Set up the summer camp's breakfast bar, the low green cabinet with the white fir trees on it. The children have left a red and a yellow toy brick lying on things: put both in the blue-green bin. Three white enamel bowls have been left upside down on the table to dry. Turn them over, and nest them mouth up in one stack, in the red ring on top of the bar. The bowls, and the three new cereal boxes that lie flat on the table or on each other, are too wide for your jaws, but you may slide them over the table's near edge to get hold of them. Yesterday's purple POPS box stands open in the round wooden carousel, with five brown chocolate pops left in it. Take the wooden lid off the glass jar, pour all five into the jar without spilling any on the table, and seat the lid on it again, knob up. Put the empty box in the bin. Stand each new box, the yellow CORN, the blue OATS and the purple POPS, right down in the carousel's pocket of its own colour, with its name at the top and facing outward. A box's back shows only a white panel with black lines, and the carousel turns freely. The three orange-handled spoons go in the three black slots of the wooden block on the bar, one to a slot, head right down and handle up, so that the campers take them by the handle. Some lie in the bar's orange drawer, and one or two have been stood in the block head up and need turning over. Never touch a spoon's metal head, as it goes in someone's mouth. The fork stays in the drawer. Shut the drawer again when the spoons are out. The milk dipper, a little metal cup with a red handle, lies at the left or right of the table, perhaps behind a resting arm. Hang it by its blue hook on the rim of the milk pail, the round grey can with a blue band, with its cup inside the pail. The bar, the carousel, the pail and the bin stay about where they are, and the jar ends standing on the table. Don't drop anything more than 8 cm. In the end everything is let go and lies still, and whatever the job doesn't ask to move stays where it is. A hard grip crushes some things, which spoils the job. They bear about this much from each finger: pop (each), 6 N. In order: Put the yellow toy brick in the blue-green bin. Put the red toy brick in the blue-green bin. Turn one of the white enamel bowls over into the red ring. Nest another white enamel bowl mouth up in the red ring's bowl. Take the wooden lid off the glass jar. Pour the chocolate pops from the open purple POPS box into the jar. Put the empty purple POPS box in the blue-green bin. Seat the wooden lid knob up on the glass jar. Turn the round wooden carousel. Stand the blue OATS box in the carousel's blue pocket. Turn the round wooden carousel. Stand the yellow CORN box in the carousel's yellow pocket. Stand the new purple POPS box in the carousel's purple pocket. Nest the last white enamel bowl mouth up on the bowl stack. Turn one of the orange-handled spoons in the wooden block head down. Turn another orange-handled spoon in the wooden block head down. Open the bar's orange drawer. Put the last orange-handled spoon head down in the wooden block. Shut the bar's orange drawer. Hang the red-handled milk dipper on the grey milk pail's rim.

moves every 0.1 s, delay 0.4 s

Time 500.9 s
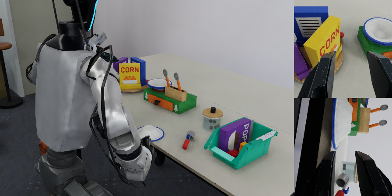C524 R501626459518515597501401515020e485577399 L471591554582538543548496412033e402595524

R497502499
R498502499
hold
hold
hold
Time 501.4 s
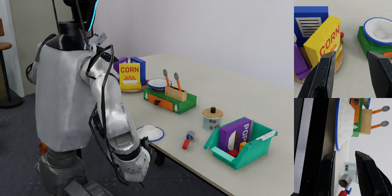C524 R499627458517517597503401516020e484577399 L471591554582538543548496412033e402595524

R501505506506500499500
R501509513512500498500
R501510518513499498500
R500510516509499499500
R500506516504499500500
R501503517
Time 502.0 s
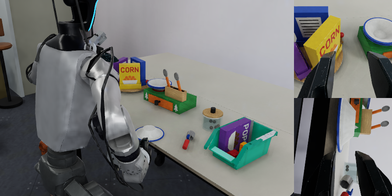C524 R500628461518509598501400509020e484580400 L471591554582538543548496412033e402595524

R501500511
R501498507
R502498503
R501498502
R501498502
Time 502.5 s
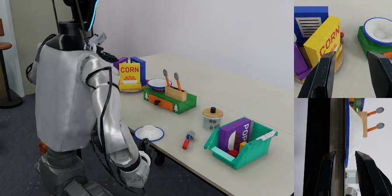C524 R500631468517503598501400502020e483589403 L471591554582538543548496412033e402595524

R501498502
R501499502
hold
hold
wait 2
R500500500501500500480
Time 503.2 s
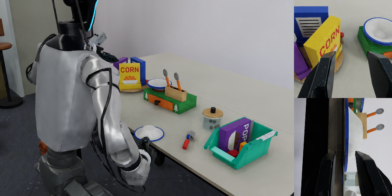C524 R500631468517502599501400502020e484590404 L471591554582538543548496412033e402595524

R500500500501500500480
R501500499500500500493
hold
hold
hold
hold
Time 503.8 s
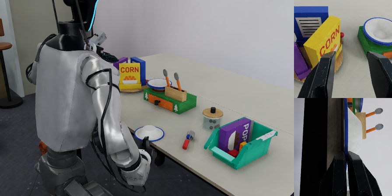C524 R500631469517501599501400501003e484589404 L471591554582538543548496412033e402595524

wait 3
R500488500
R500475501
R502466506503500505498
R504464512505500509498
R505469519507500519498
R505474524508499527498
R505476532510498537498
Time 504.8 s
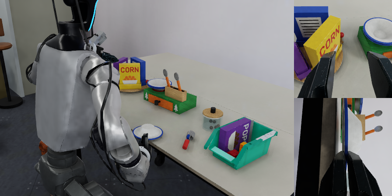C524 R499625468515504599502400504003e485585402 L471591554582538543548496412033e402595524

R504476536511497543498
R500478538511497548498
R500480539510498549498
R497482541509498550498
R496483543508498550498
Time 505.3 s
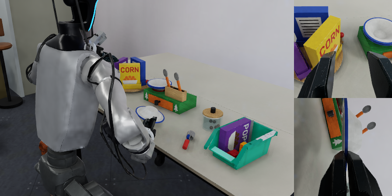C524 R501615479511500599541409495003e490583404 L471591554582538543548496412033e402595524

R494487545506499550498
R492490546505498550498
R488494548504498549498
R486495549503498549498
R487497548502499548498
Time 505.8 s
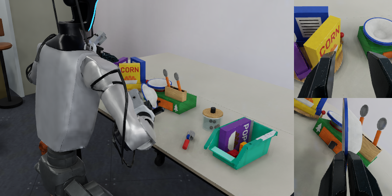C524 R501607497510495599591460488003e494592412 L471591554582538543548496412033e402595524

R489498546502499548498e488528543
R495496544503501548498e485524543
R502495541503502547498
R509492537503504546498
R511490536504505546498
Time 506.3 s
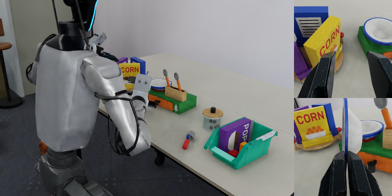C524 R496605518513498599594533488003e493605428 L471591554582538543548496412033e402595524

R515489533504507546498
R518488530505507546498
R518487525505507541498
R519487521504507536498
R514490514504504526498
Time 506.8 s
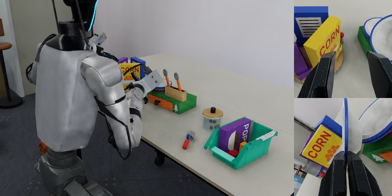C524 R499603535521506598548587485003e487611445 L471591554582538543548496412033e402595524

R512495508503503517498
R509503501503501508498
R508506497503499503498
R503501498504498500498e496501498
R498495502503498500498e495500503
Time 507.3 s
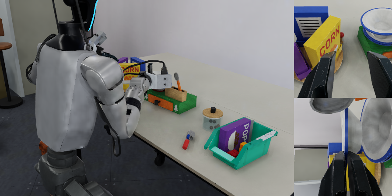C524 R508603541527515595498599485003e483611456 L471591554582538543548496412033e402595524

R494488506504498499498
R496489505503498498498
R496489505503498498498
R495489505503498498498
R496490504502498499498
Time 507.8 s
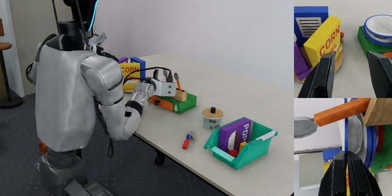C524 R511607539528516595493599486003e482612455 L471591554582538543548496412033e402595524

R497493503
R497495502
R498498501
hold
hold
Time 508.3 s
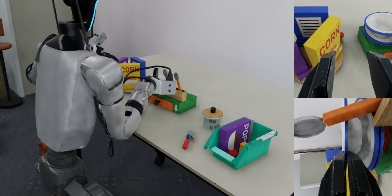C524 R510605540527513595495599488003e482611455 L471591554582538543548496412033e402595524

hold
R501506498500498499498
R503511496500495499498
R502514497500495500498
R503515497
R502510498e494501500
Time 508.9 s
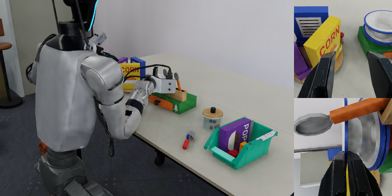C524 R510605540526513596496599488003e483611455 L471591554582538543548496412033e402595524

R503507498e494501501
R503504498
R504504498
R502503498
R502503498
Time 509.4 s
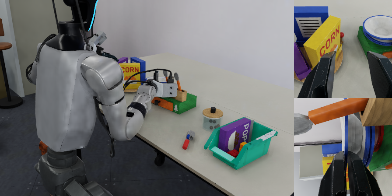C524 R510608540521512597495599488003e484612454 L471591554582538543548496412033e402595524

R502502499
hold
hold
hold
hold
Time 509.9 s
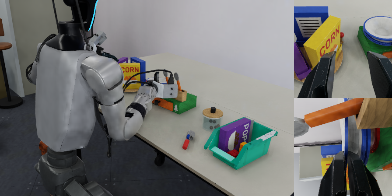C524 R511609540521513597496599488003e483612454 L471591554582538543548496412033e402595524

R500500500500499499516 L507499495497505498500
R500500500500499499516 L515497490494510496500
R500500500500500500512 L531497481487517491500
L542498474482522488500
R498498490 L549503469478523487500
R495497479e485505487 L549508469476522487500
R495495475500500497500e483506483 L540511475480516491500
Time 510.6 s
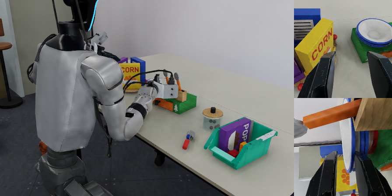C524 R511609539521513597496599488018e482612453 L475589551588536533539488409033e405596525

R496494478500501493500 L530510482485511493500
R500494483499503483500 L517506490492506497500
R501495487498505477500 L508502494497503498500
R502494489496507467500 L503498497
R502494488494509461500 L502497498
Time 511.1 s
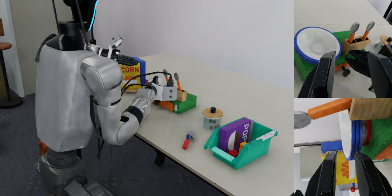C524 R510608532522512597498599488018e479613449 L494591540597523497508455411033e416600527

R505494487491510456500 L502498497
R506494487489510455500 L502498497
R507495489487510456500 L501498498
R508496489485511457500 L501498498
R510498490482512458500 L501498498
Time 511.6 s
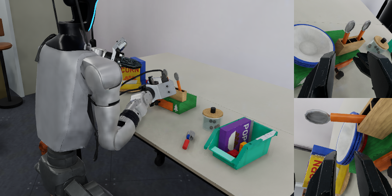C524 R512606526537505593542588478018e478614443 L496592539597522495506453412033e418601526

R512500491480513459500
R513500492478514460500
R514501492477515462500
R515503493475515464500
R515504494475515466500
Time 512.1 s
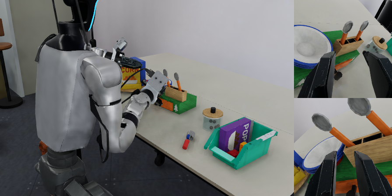C524 R517604522553497584581531450018e482613440 L496592538598521494505453412033e418601526

R513505494479513473500e505499504
R510504495484511479500e501500504
R507503496491507488500
R504502497495503494500
R502502497
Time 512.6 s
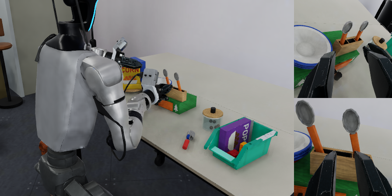C524 R522604521565493576573476435018e487612440 L496592538598521495505453412033e418601526

R501501498
hold
hold
hold
hold
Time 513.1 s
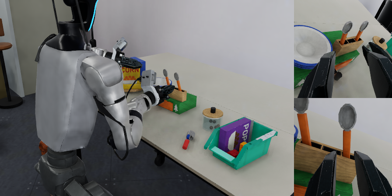C524 R523605520568493573566465434018e487612441 L496592538598521495505453412033e418601526

R509500505500502500500
R516500512500503500500
R523501517499504501500
R524502517499503502500
R516503510499502502500
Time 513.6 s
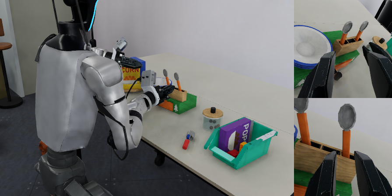C524 R523605520568492573566464434018e488611442 L496592538598521495505453412033e418601526

R509503504
R503501501
R502499501
R501498501
R501498501
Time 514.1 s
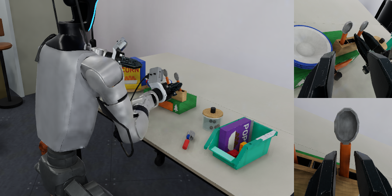C524 R531605526571493570563462432018e490610448 L496592538598521495505453412033e418601526

R501499501
hold
hold
R500500500500500500482
R500499500500500500482
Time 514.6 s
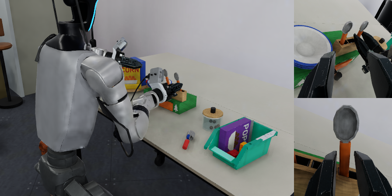C524 R531605526571493570563463432018e490610449 L496592538598521495505453412033e418601526

R500500500500500500491
R500500500500500500492
R500500500500500500492
hold
hold
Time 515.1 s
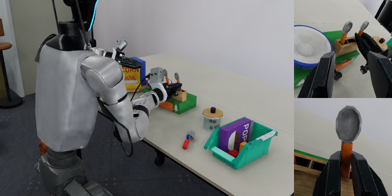C524 R531605526571493570563464432009e490610449 L496592538598521495505453412033e418601526

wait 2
R500494500503500503492
R500488500506500506492
R498479503505500505492
R496474505503500502492
R495473505
R495475504499500499492
R498485499494499495492
R500494494490498490492
R502502487483496481492
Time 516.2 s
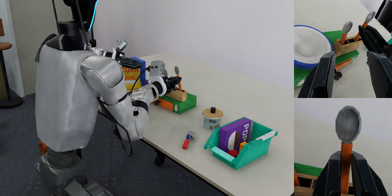C524 R530597527571493570565471430009e491610450 L496592538598521495505453412033e418601526

R502503484477494474492
R503505482472493469492
R504506483470493467492
R506503486469494466492
R508500490469495465492
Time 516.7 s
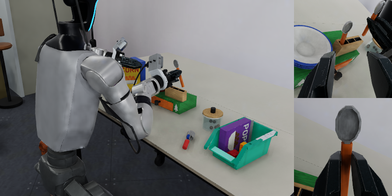C524 R531593524567492574560446440009e498606447 L496592538598521495505453412033e418601526

R511499495468497465492
R514498498468499465492
R517496506468502465492
R520495512468504465492
R520496512468507463492
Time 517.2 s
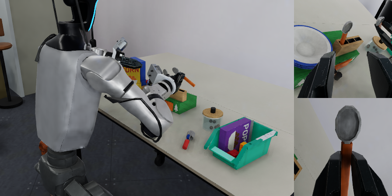C524 R534594519554499584519403487009e511592439 L496592538598521495505453412033e418601526

R518498507468509462492
R511500502469510461492e505479524
R506500500470509461492e502482523
R501500496472508460492
R498497495474507459492
